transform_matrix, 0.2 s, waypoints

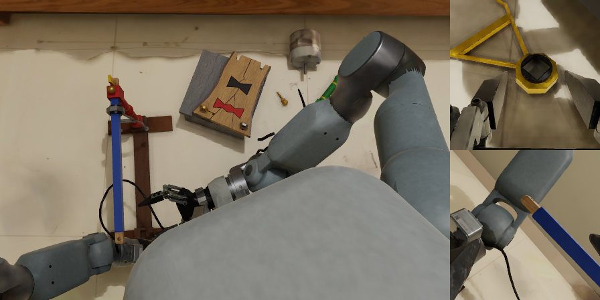R 198 163 284, 7 100 -2, 67 -3 74, 101. L 98 98 22, -30 -76 -58, -92 38 -3, 55. Camera 93 13 1203, 20 -9 -98, -41 -91 0
right matrix: -0.736 0.674 0.068 0.198 0.066 -0.029 0.997 0.163 0.674 0.738 -0.023 0.284; gripper: 0.101
left matrix: -0.243 -0.923 -0.297 0.098 -0.527 0.383 -0.758 0.098 0.814 -0.028 -0.580 0.022; gripper: 0.055

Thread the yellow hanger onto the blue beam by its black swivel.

right matrix: -0.736 0.673 0.069 0.198 0.067 -0.029 0.997 0.163 0.674 0.739 -0.023 0.284
left matrix: -0.242 -0.924 -0.296 0.096 -0.531 0.382 -0.757 0.094 0.812 -0.026 -0.583 0.017; gripper: 0.054
